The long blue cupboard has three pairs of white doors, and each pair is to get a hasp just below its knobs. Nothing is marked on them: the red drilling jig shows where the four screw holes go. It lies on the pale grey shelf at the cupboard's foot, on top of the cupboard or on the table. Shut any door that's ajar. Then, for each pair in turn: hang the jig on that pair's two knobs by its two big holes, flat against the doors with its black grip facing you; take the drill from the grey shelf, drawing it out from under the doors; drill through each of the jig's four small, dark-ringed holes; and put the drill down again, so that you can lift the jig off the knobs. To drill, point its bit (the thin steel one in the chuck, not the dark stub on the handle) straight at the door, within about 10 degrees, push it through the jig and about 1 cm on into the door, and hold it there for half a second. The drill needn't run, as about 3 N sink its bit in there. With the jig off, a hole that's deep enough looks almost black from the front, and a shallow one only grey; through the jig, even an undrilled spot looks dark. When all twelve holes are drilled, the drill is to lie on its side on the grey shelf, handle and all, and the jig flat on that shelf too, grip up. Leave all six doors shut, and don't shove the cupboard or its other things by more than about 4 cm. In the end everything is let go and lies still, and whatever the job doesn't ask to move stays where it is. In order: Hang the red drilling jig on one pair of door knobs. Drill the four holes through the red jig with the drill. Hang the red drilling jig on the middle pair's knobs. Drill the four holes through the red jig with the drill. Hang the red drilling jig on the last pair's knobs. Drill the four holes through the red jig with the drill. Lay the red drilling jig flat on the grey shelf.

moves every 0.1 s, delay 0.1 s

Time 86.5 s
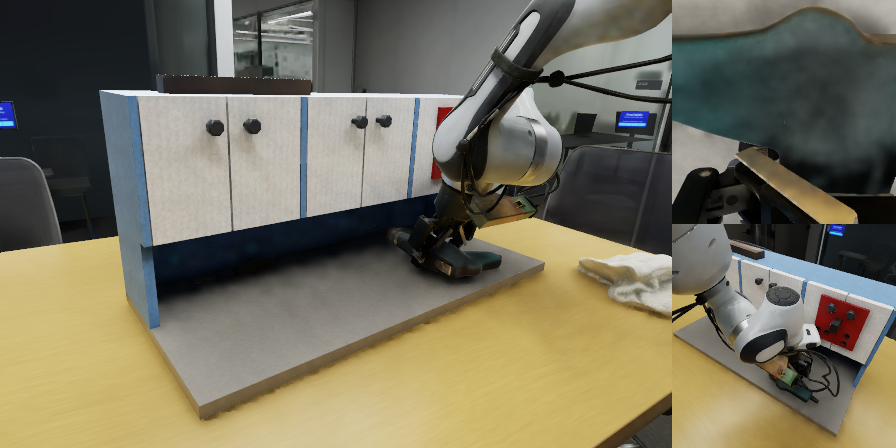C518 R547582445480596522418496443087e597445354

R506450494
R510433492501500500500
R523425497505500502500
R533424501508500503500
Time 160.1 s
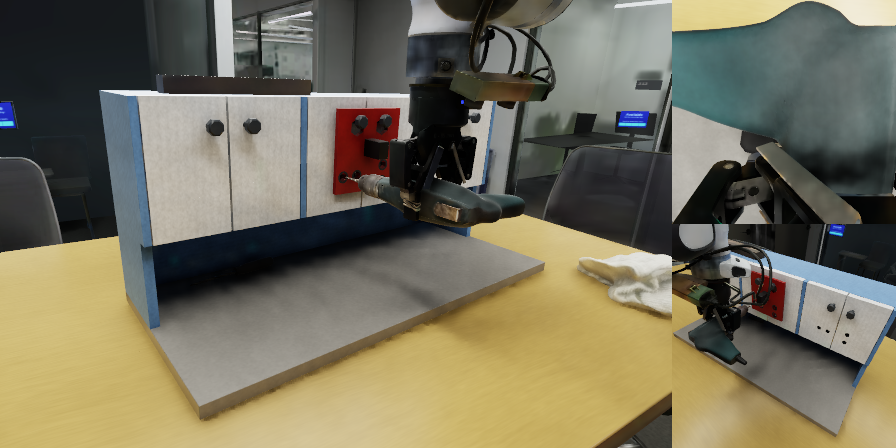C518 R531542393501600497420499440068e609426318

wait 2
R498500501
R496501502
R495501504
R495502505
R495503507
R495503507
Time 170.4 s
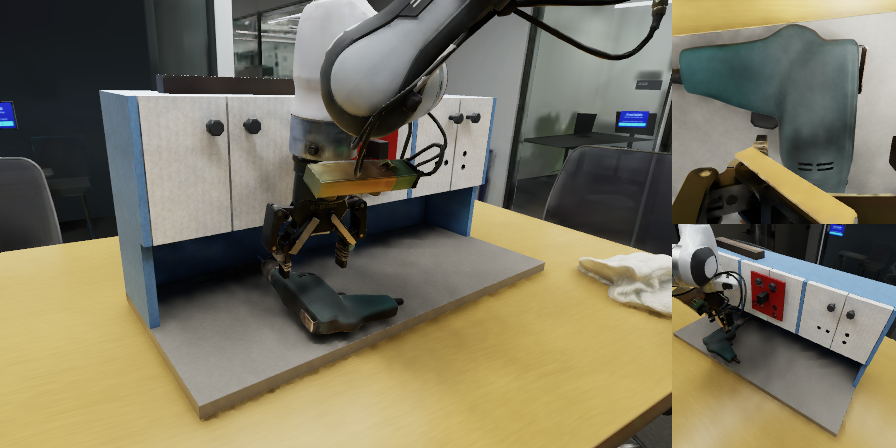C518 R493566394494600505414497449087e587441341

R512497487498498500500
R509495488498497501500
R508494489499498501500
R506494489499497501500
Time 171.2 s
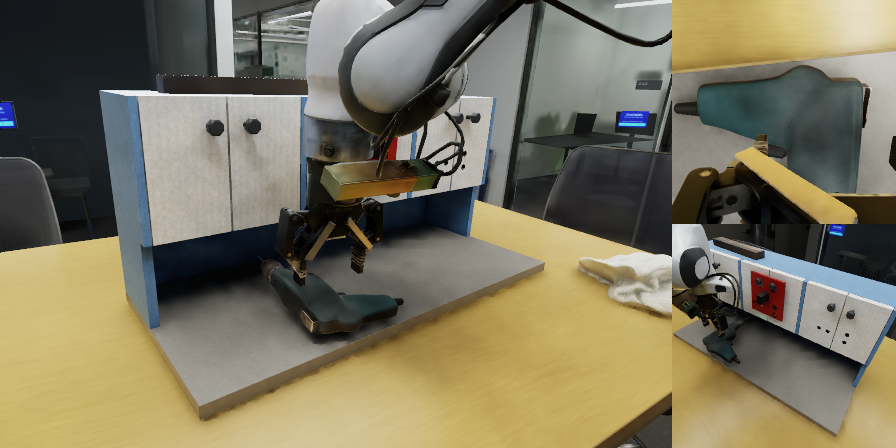C518 R498566388495600504414498449087e590438337

R500497498
R499497498
R499497499
R500498499
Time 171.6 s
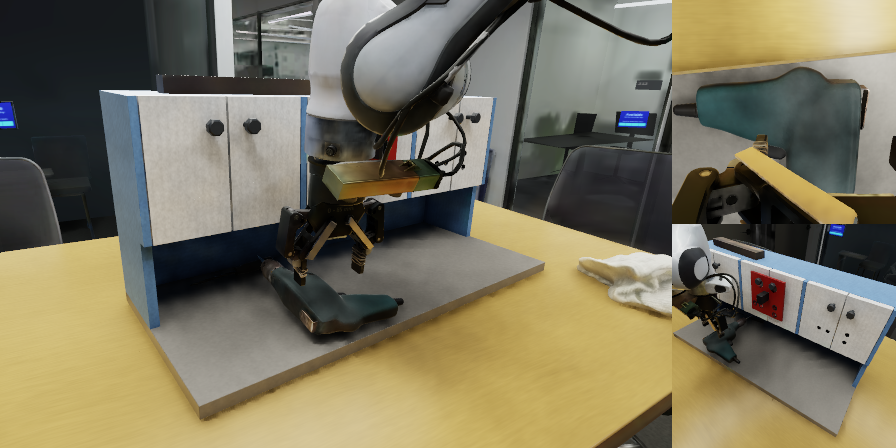C518 R498565388494600504414497448087e590438337

hold
hold
hold
hold
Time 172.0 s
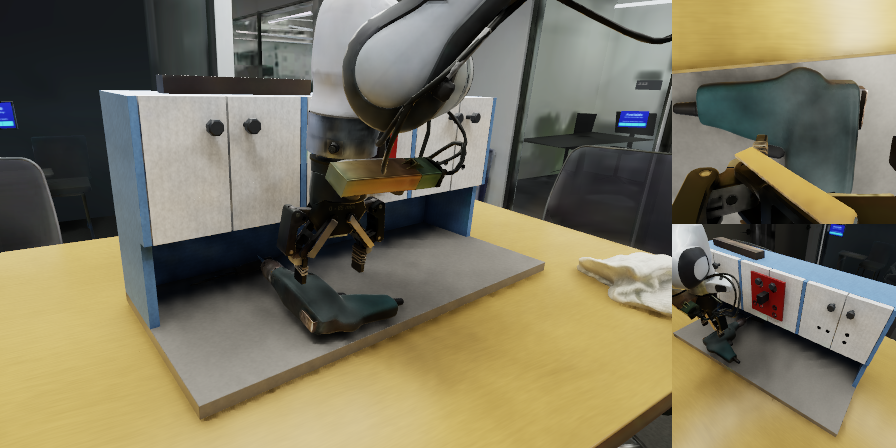C518 R498565388494600503415496447087e591437337

R503493510502500501500e503497497
R514475534510498506500e514488486
R531448563520497511500e529477472
R552420584528496515500e545468456
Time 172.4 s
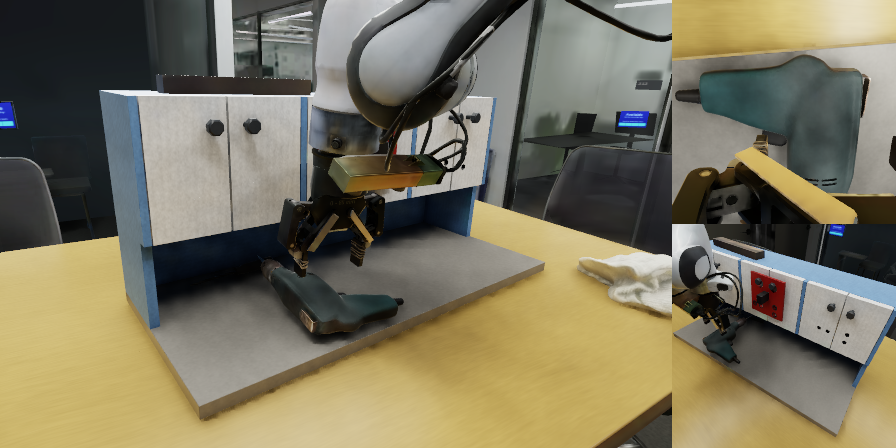C518 R498562393489599508416495446087e593436336

R548432563523497510500e539473461
R556422554525496510500e544474454
R553424540524496510500e544478454
R545436531521496509500e537484461
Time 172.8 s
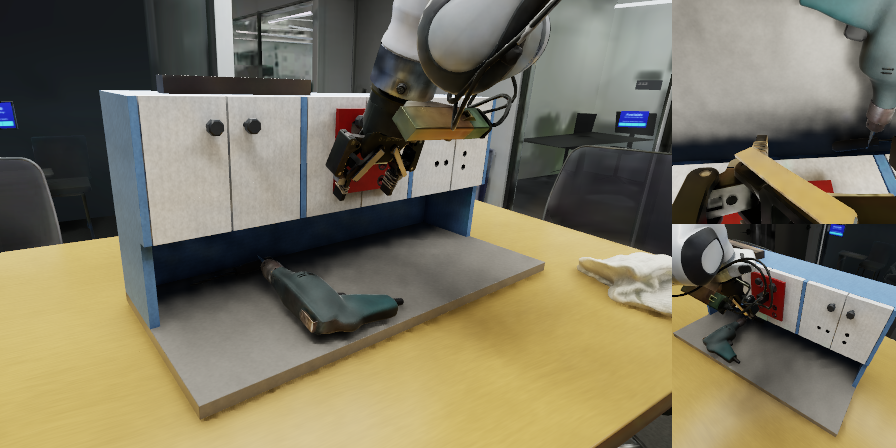C518 R511539416474591531418497443087e604429326

R533460516513497505500e526490473
R518482503507498501500
R504496497
R497502497
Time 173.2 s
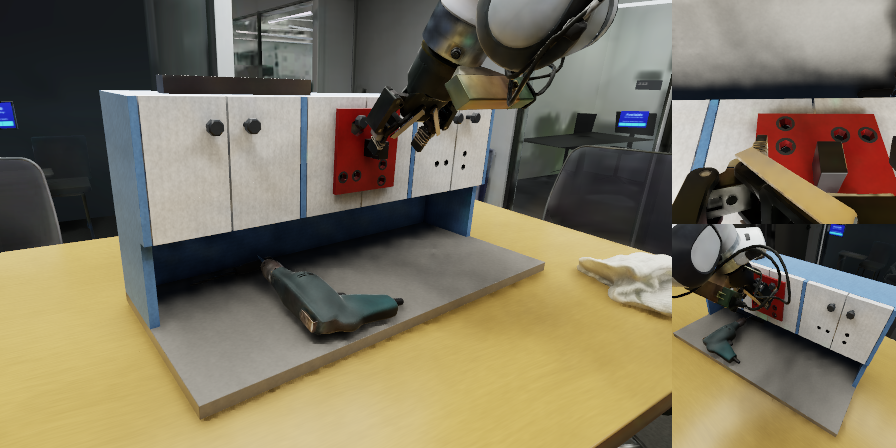C518 R521526423468584544419499441087e612425318

R496503499
R496502501
R497501501
R497501502
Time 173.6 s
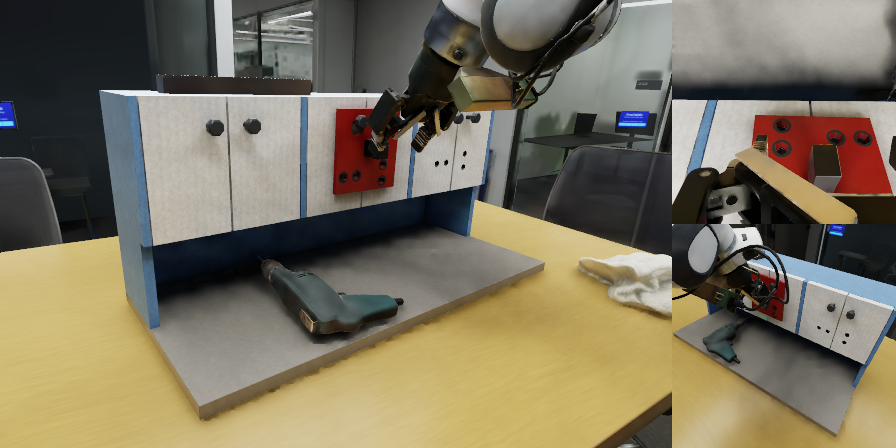C518 R521526422468584544420501440087e612425317

R497501502
R497501502
R498501502
R498501503
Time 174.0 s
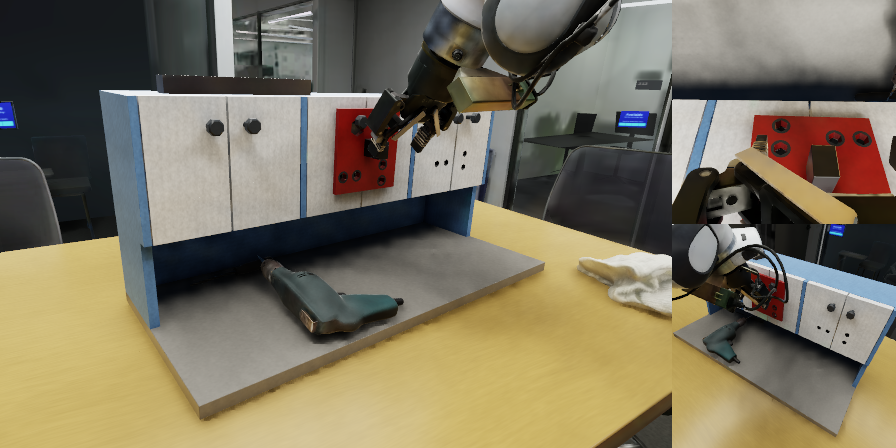C518 R521526422468584544420501440087e612425318

R498500503
R498500503
R498499502
hold
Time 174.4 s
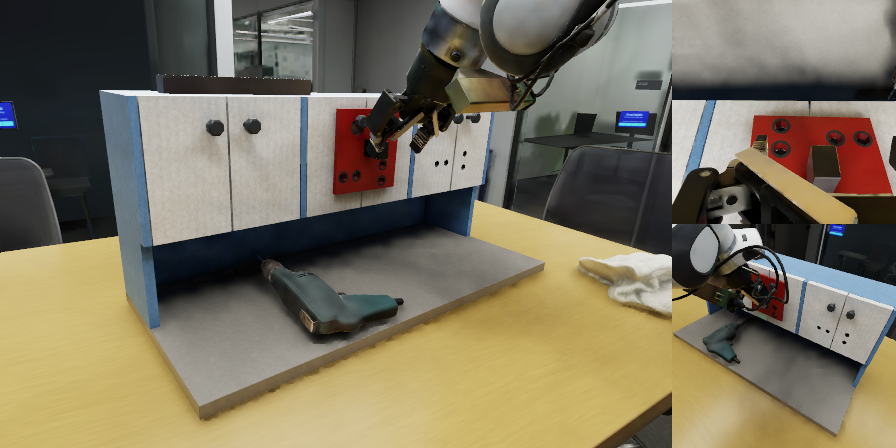C518 R521527422468584544420500440087e612425318

hold
hold
hold
hold
R497501505499500500482
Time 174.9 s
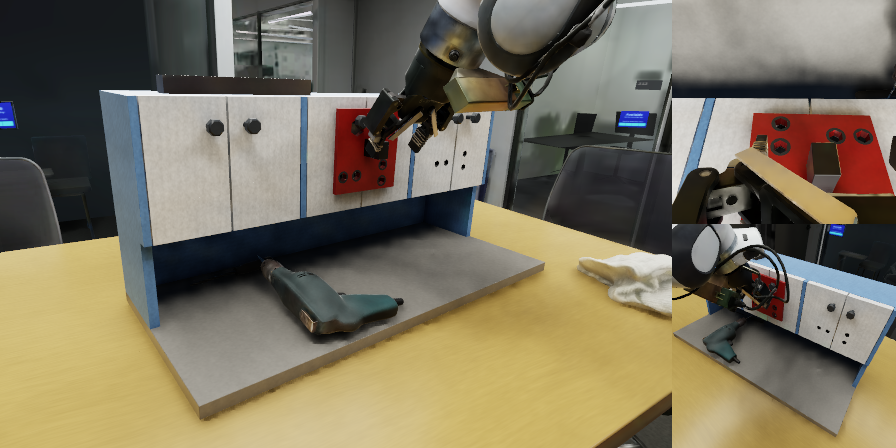C518 R520526423468584544420500440087e612425318

R493502510499500500482
R493502510499500500485
R491504512499500500477
R492504513499500500482
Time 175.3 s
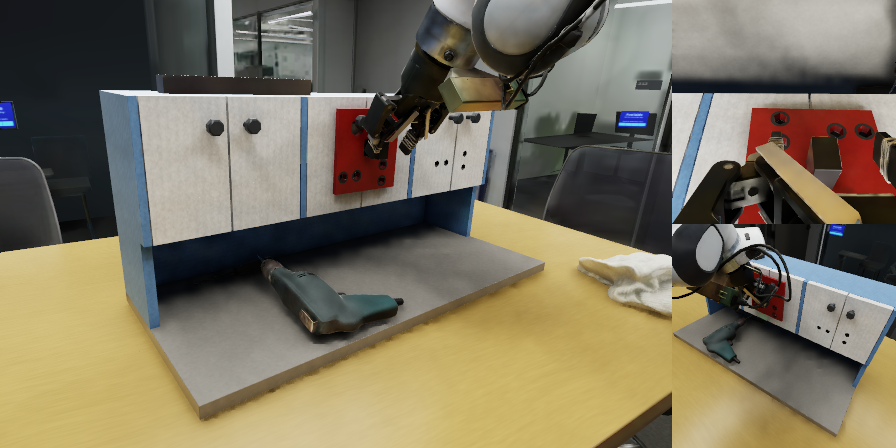C518 R519526424467584544420500440069e611426320

R492503513499500500482
R494502511499500500489
R496502507
R499501504
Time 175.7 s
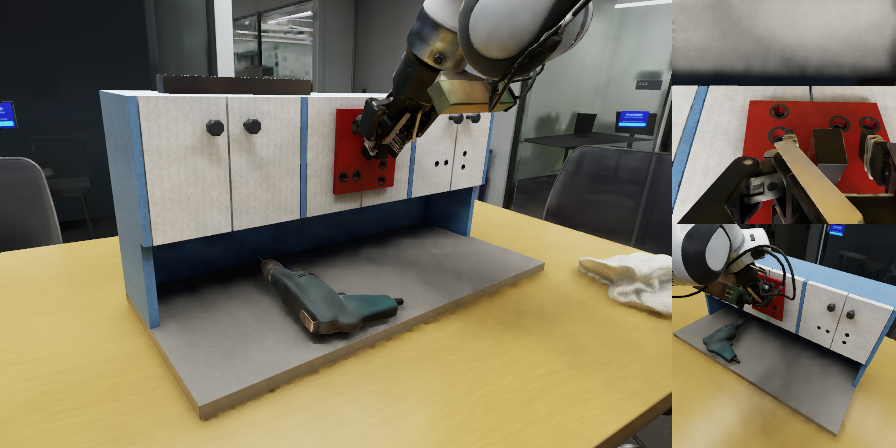C518 R516527427467584544420500440051e608427323

hold
hold
R501500500499500499460
R501500500499500499460
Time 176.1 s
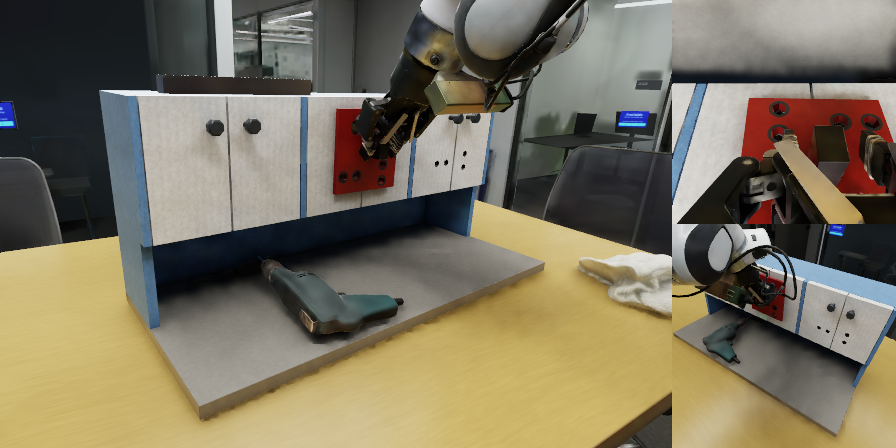C518 R516527428467584544420500441049e608427324

R501501500500499499460
R501501500500499499462
R501501499500499499472
R501501499500500500478
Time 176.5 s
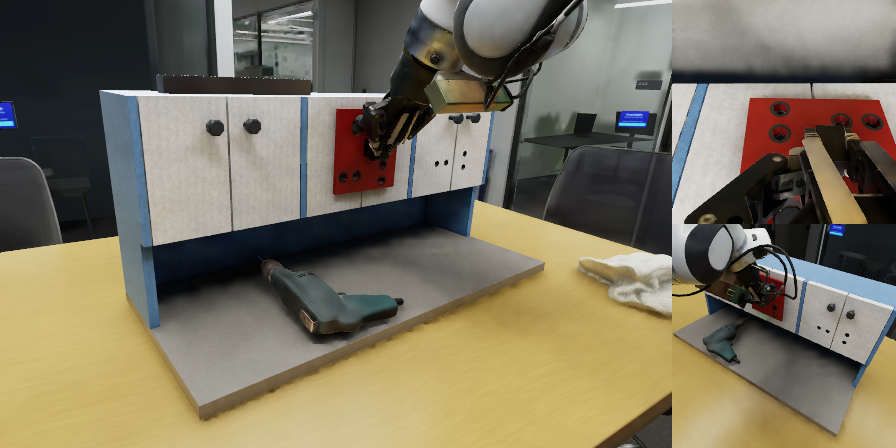C518 R516527428467584544420500441021e608427324

R501501499500500500478
R501501499500500500478
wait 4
R501498499
R501496499
R501494498
R501492498
R502492497
